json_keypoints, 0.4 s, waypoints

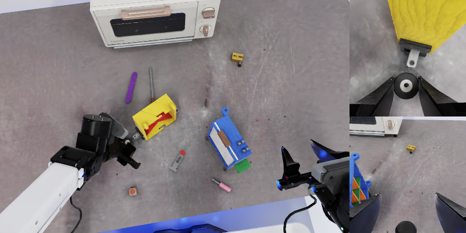R 250 -280 190, 87 8 -48, 9 -100 0, 64. L 361 123 26, 35 -36 -87, -72 -70 0, 29. Camera 153 10 764, 34 -4 -94, -14 -99 0
{"right": {"points": [145.3, -290.2, 248.2, 246.1, -238.6, 190.5, 253.8, -322.3, 190.3]}, "left": {"points": [318.7, 166.1, 130.4, 343.2, 106.3, 26.4, 378.3, 140.4, 26.6]}}

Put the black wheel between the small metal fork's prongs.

{"right": {"points": [145.0, -290.1, 248.7, 245.8, -238.7, 191.1, 253.5, -321.9, 190.8]}, "left": {"points": [322.9, 158.3, 129.4, 351.7, 103.0, 25.2, 377.9, 128.7, 25.3]}}
